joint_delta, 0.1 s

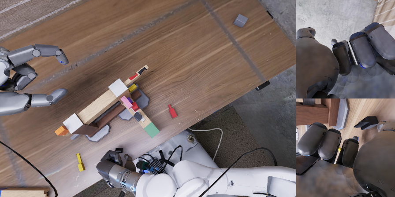R joints -48 -11 -50 -116 -112 40 48, 398 129 41, 44 -23 -87, -53 -85 -4, 49, tips -26 -134 239, -23 -189 238, -4 -138 138, 19 -142 130, 32 -145 124. L joints -7 40 58 -51 -46 -60 -57, 560 74 447, -37 -77 -52, 74 -58 33, 42, tips -51 142 230, -49 191 231, -18 138 131, 4 142 127, 22 144 123. Camera 386 2 768, 18 -11 -98, -54 -84 0

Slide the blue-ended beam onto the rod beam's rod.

R506490504533484482466490t502495499i502504499 L500500500500500500500502t500500500i500500500l500500500
